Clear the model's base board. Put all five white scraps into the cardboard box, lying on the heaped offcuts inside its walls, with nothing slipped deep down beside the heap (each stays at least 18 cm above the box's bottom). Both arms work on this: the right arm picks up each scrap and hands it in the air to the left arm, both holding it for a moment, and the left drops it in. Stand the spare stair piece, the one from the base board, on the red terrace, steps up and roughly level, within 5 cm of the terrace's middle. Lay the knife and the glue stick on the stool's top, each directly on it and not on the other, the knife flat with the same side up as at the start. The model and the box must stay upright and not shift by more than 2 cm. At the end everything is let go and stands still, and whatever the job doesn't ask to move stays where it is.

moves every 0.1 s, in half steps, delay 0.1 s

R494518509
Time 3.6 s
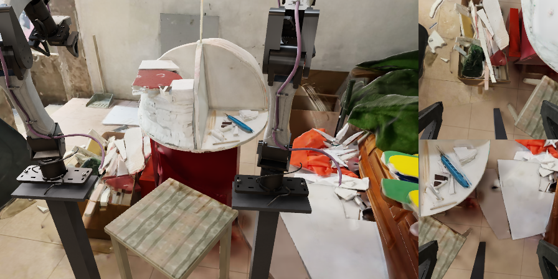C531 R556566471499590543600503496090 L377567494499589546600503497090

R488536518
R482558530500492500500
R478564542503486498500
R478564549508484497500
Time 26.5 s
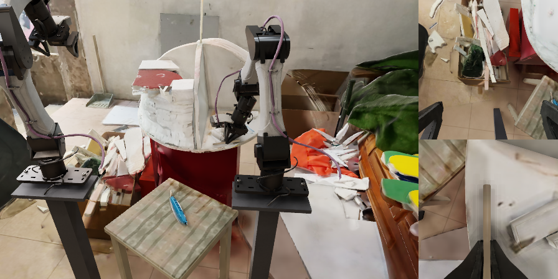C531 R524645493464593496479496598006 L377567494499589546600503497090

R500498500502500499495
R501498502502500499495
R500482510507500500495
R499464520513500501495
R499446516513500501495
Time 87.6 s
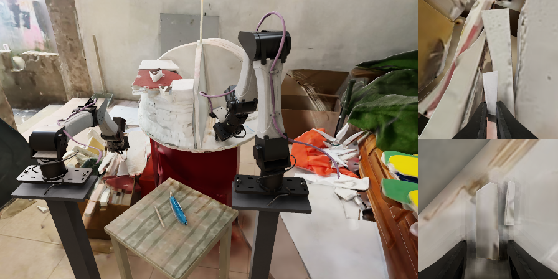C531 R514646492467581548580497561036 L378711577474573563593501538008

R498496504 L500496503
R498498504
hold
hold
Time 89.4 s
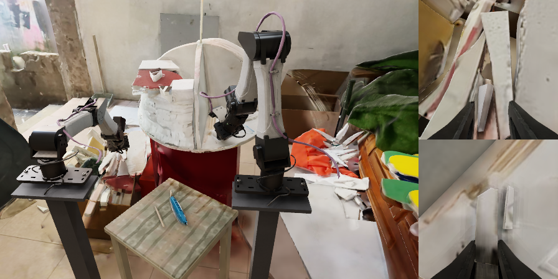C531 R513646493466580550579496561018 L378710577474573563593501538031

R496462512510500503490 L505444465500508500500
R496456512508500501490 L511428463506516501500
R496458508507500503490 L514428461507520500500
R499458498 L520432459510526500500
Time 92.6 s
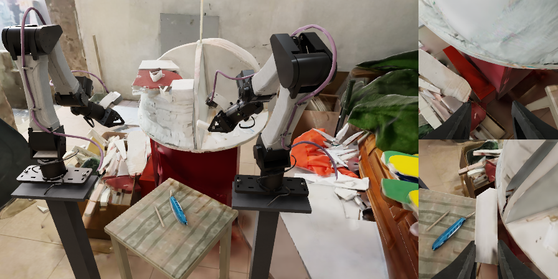C531 R506620464429565527536500593017 L411636513552565556571504430040

R450480464500480510490 L543484401488538494500
R462480473499486508490 L534490420489530495500
R461478479500488510490 L538492418488532494500
R457478481501488512490 L539494409485534493500
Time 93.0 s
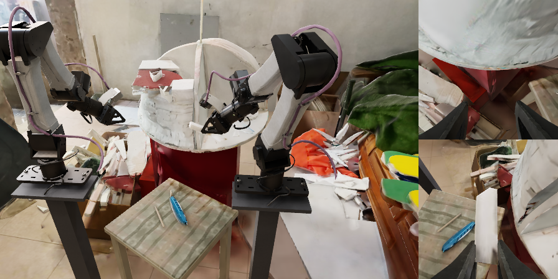C531 R500620460425563520528502596017 L415629505559563550561505421043

R446474479502484513490 L544486399485538493500
R458478485502488510490 L536492419488532494500
R456480487501490512490 L535494414485532493500
R452480487501488512490 L536494409484534494500
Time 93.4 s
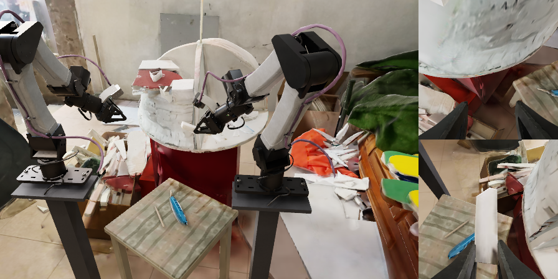C531 R494618458422560515521502598017 L420623496566562542550505413043

R444478483502486513490 L542480403485538493500
R459480490501490512490 L534486423487530492500
R457474494502492513490 L532484424487530492500
R449474494502490513490 L534478423487534492500
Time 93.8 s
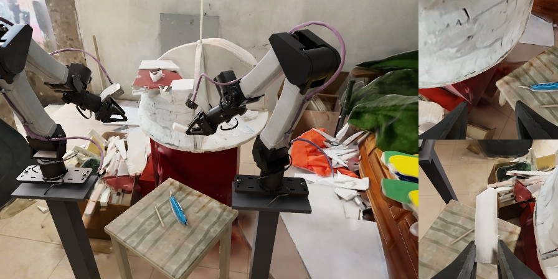C531 R488618456419557510515503599017 L424618486572562531537504407043

R439472489502488513490 L541462415490538490500
R453472496504492512490 L530470435490530490500
R452466504506494513490 L532474431489530491500
R447464508506494513490 L535476424485532493500
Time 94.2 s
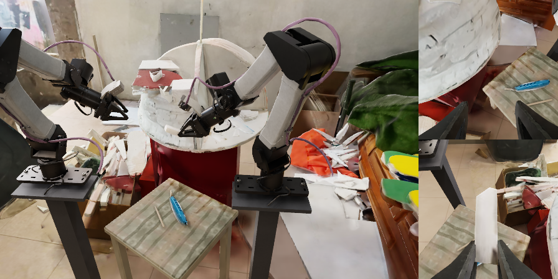C531 R482618453416555505509505599017 L429612478577561521524504403043

R440468505505494511490 L542464417489536491500
R452470509505496511490 L531472437489528491500
R462472512506500508490 L530480442487524492500
R467474516506502508490 L534490447485522493500
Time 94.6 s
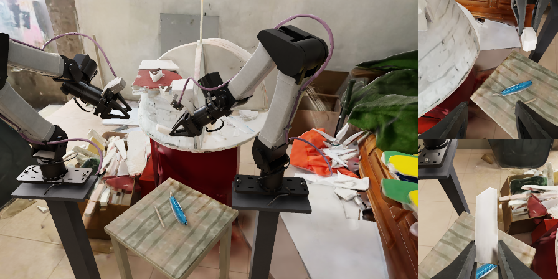C531 R476618452415552501504506600017 L435606469580559510510504401043

R466474514506502505490 L537490448487522492500
R469476515506502505490 L533486457488518494500
R471476515506502505490 L528490466488514494500
R476478514506504505490 L521492473487510495500
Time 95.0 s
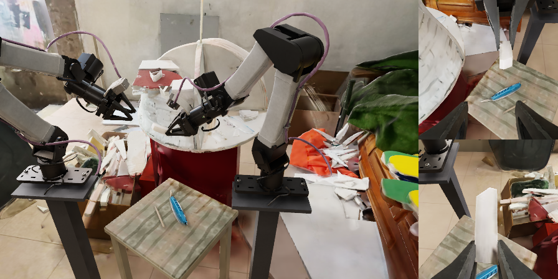C531 R472617453414551500504506600017 L440604462581558501499504400043

R479480515506504505490 L519498482487506495500
R480478514505504504490 L518502487488504496500
R480480514505502504490 L522506490489504495500
R479478512505502504490 L521510492490502497500
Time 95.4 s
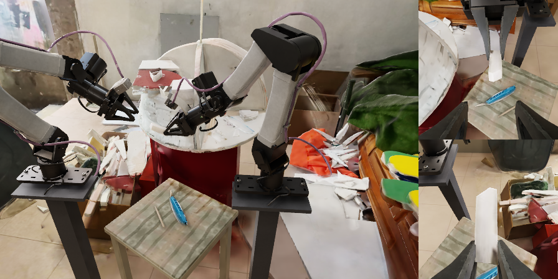C531 R471617453414551501504506600017 L443604460582557498496503400043

R479480512505502504490 L520514493490502497500
R481482511505502504490 L515520494490500500500
R484480511505502504490 L507524495490500502500
R485480513505502504490 L502524496490500502500
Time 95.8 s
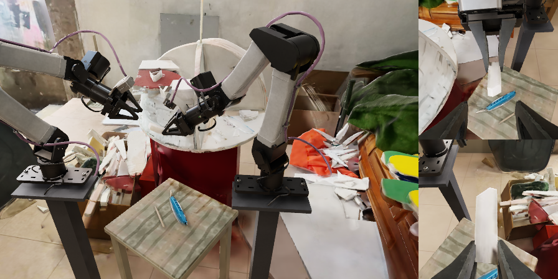C531 R470617453414551500504506600017 L445602460583555498495503400043

R486478512507502503490 L499524496490500502500
R486480512507502503490 L499526496490500502500
R490484510505502504490 L499526496488500504500
R496492505 L498522494490500502500
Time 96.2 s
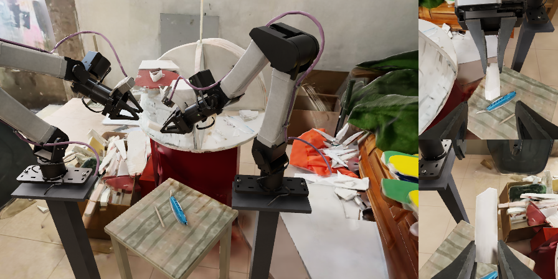C531 R469615454414550502504504600017 L445604460583556497495502400043

R498496501 L499510496494500502500
R498496501 L499504496
hold
hold
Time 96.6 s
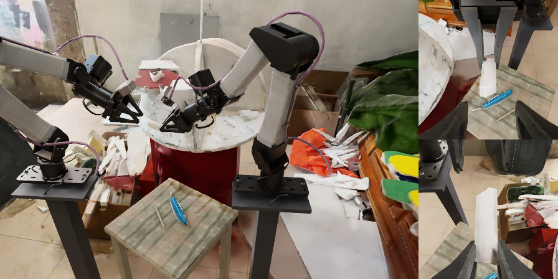C531 R468615455413550503505503600017 L445606459582557496496499400043

hold
L513504501
L521508502497504500500
L521508502
L519508506
L519504506
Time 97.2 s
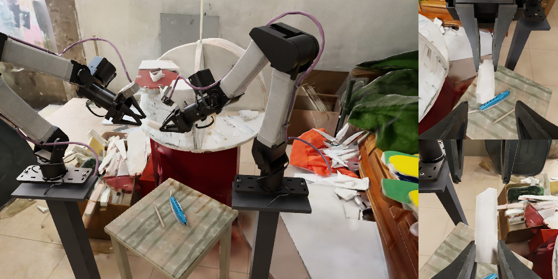C531 R468615455413550503505503600017 L448607459582557493494496400043

L521506505
L515508507
L514508510
L514510510
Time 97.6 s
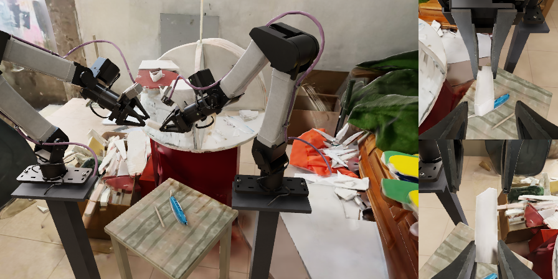C531 R468615455413550503505503600017 L451608458583556492493497400043

L515512507
L510510508
L507506510
L502502510
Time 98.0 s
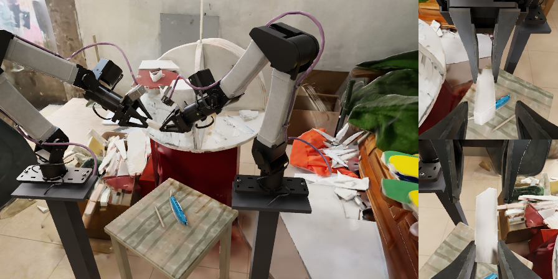C531 R468615455413550503505503600017 L452609458583556492493496400043

L501504509
L500504507
L500504507
L501504504
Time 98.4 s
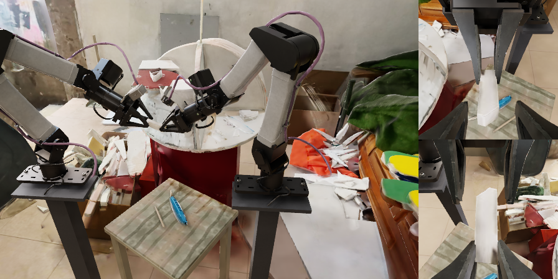C531 R468615455413550503505503600017 L453609459583556493493497400043

hold
hold
hold
hold
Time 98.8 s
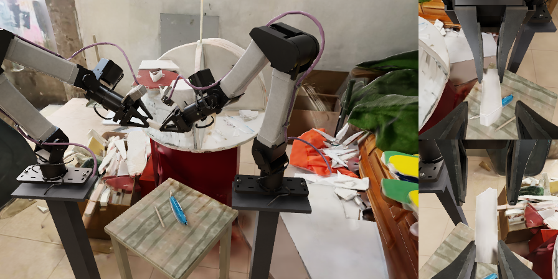C531 R468615455413550503505503600017 L453609459582557494494498400043

L499500498499502498460
L499500498499502498460
L499500498499502498478
L500498497499502498484
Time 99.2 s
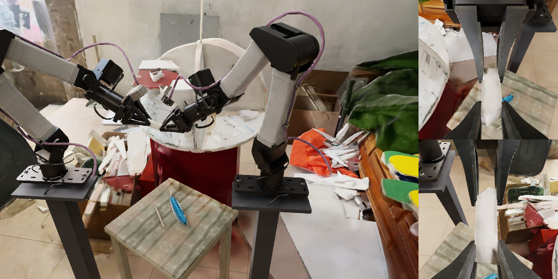C531 R468615455413550503505503600017 L453610459582557494494498400017

L500498497499502498484
L500498497499502498484
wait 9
R500500500500500500518
R500500500500500500518
R500500500500500500515
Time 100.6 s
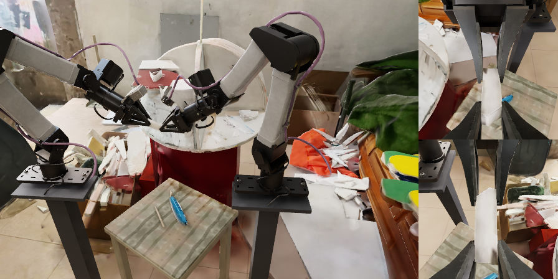C531 R468615455413550503505503600034 L453609458583555492492497400017

L498502504
L497506507503496505490
L497506507503496505490
R509496499 L484496509503496505490
R518492497 L469486512502496503490
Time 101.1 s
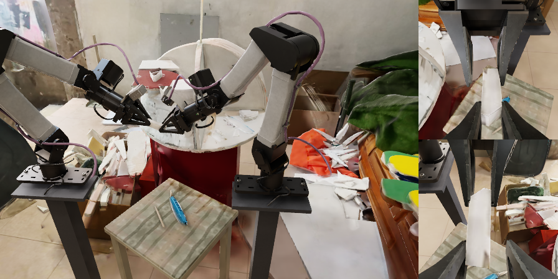C531 R468614455413549503505503600034 L453609458583555491491496400017

R529488497 L447486525503490505490
R537492494 L433484540504486502490
R534504493495500493500 L447486532506490501490
R538514491493500490500 L454502532503490500490
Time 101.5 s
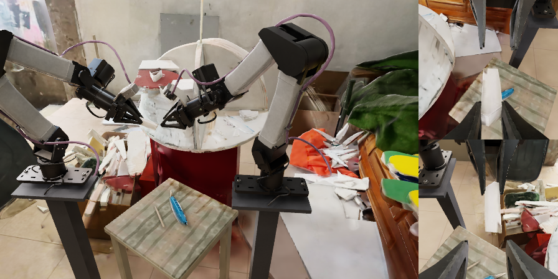C531 R471609455411546505505500600034 L443610464581558499502496400017

R542518490491500491500 L460516537503488500490
R549516493491502491500 L453526555504480502490
R539518490491500491500 L465522541504486502490
R540524494493504490500 L468528542504486502490
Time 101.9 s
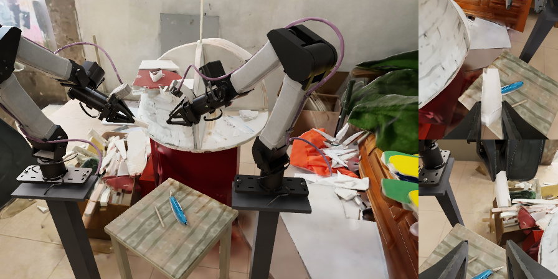C531 R476607456412547506507500600034 L436613471580560506511495401017

R544530501492510489500 L467536547504482502490
R555532508491514487500 L458548559502476503490
R543530506492512489500 L467536547505480504490
R540534509494512487500 L468534552506480505490
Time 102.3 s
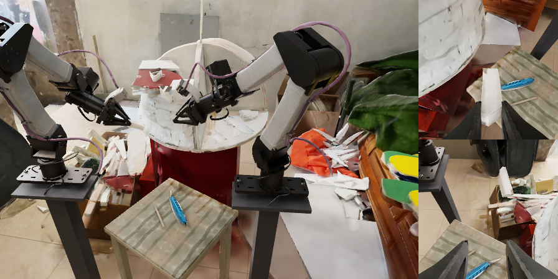C531 R481607457413548511512500599034 L430620477578561513521494402017

R538542510492514486500 L464538560507478507490
R544546518492520486500 L454550571503472508490
R536540514494516487500 L463542555503476508490
R536538516494518487500 L462538558505476507490
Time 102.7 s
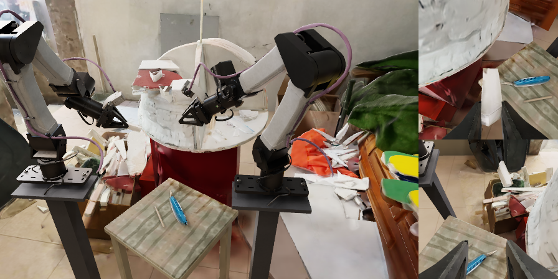C531 R485610459416551515519501598034 L425627485575563521531495405017

R535536519495520486500 L460540562505474507490
R540540523495522486500 L451550573501468509490
R534538518494518487500 L462538558503474508490
R537536521494520487500 L461532564505474507490
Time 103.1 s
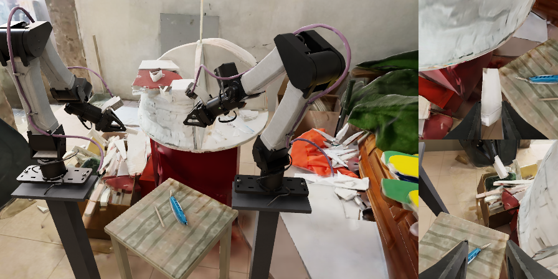C531 R488612461419554522526500597034 L419634491571565528541494409017

R538538522494520487500 L458534573505472507490
R543542526494524487500 L451546580503468508490
R534540518492520489500 L460530572505474507490
R534540520492520489500 L461524576507472507490
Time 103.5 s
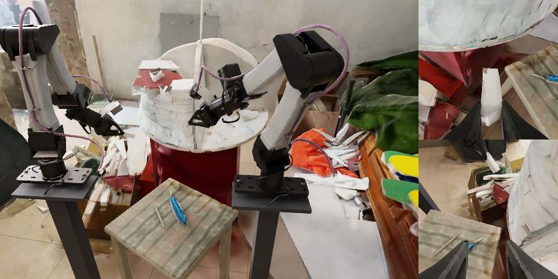C531 R492614464423557528533499594034 L414642498566567534551493414017

R536540524492522489500 L457526586507470507490
R542542529491524487500 L452540592506466508490
R535538522492520489500 L459530575505472507490
R535538522492520489492 L459528575506470505490
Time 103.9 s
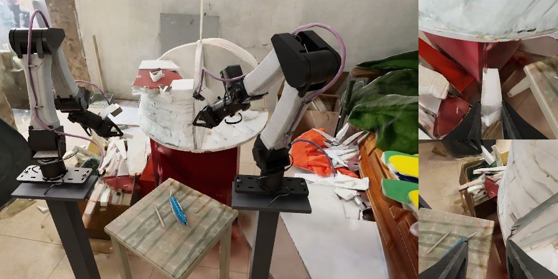C531 R496616467427560534541499591034 L410648507560569541561494421017

R536538524492522489492 L458530580506470505490
R542540529492524489495 L452542592505466507490
R537536521491520491500 L459530575505470507490
R535534522490520490500 L459528575505470507490
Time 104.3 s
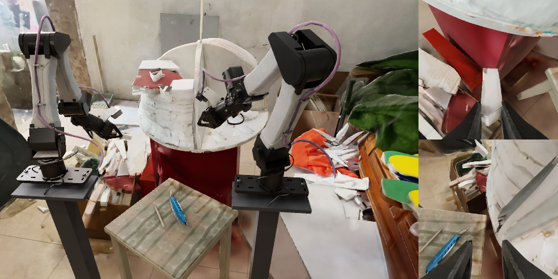C531 R499618470432562539548498588026 L406655516553570547570495428017

R536534524490522490500 L460532579505468507490
R541538527491524487500 L456544591503464505490
R534530525493520490500 L462534571503470505490
R535524529493520490500 L463532570503468505490
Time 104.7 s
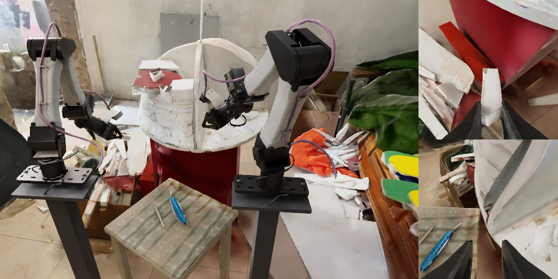C531 R503621472438566542555499584026 L402662525546572552578496437017

R535524532494522492500 L463532577505468504490
R537524540493524490500 L460544589503464505490
R530520533496520491500 L468534569503470505490
R531516534496520491500 L468534566502468503490
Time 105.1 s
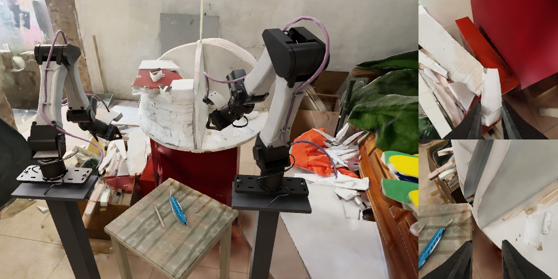C531 R506624475443569545561499579026 L397668535538572557585497447017

R532518536496520491500 L467536572502466503490
R537522540493524490500 L465546586505464504490
R530520533494520492500 L473536566505470504490
R530520533493520490500 L475536562502470503490
